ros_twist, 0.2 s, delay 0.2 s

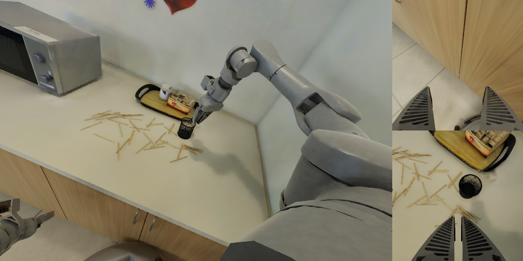R 522 -423 210, 25 0 -97, 0 -100 0, 14. L 455 224 -176, 53 -2 -85, -2 -100 1, 119. Base. Head -33 45. Camera 60 -10 641, 57 -54 -62, -45 -84 32

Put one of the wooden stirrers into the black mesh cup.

right_twist: {linear: {x: -0.003, y: 0.005, z: -0.053}, angular: {x: -0.08, y: 0.01, z: -0.12}}
right_gripper: {position: 0.014}
left_twist: {linear: {x: 0.000, y: 0.000, z: 0.000}, angular: {x: 0.00, y: 0.00, z: 0.00}}
left_gripper: {position: 0.119}
cmd_vel: {linear: {x: 0.000, y: 0.000}, angular: {z: 0.00}}
head: {pan: 0.00, tilt: 0.00}
